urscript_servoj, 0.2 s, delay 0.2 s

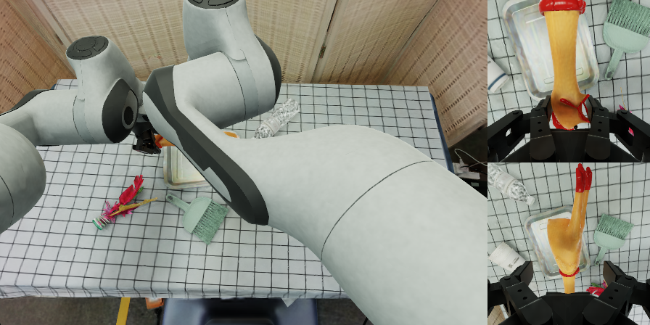R joints 12 15 17 -100 0 117 81, 563 58 298, 1 9 -100, -99 13 0, 85. L joints 6 13 -7 -119 -4 132 54, 577 224 182, -1 -8 -100, -99 13 0, 41. Camera 229 -24 869, 40 2 -92, 5 -100 -1
servoj([0.2045, 0.2596, 0.3008, -1.7457, -0.0010, 2.0435, 1.4056]) # right
rq_move(0) # right
servoj([0.1023, 0.2284, -0.1252, -2.0809, -0.0737, 2.2972, 0.9463]) # left
rq_move(131) # left

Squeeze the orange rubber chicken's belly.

servoj([0.2527, 0.4010, 0.2992, -1.5501, -0.0422, 1.9874, 1.4655]) # right
servoj([0.1397, 0.2965, -0.1067, -1.9654, -0.0749, 2.2384, 1.0115]) # left
rq_move(249) # left
